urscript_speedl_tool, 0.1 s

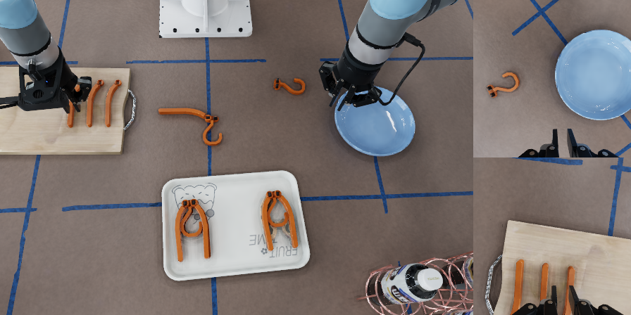R -334 751 464, 0 100 0, -99 0 -16, 21. L 262 685 453, 1 100 0, 82 0 -57, 17. Camera 814, 5 91 42, 100 -6 0

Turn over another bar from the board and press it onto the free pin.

speedl(in_tool([0.002, -0.004, 0.001, 0.00, 0.00, 0.00]), a=5) # right
rq_move(192) # right
speedl(in_tool([0.000, 0.000, 0.000, 0.00, 0.00, 0.00]), a=5) # left
rq_move(207) # left
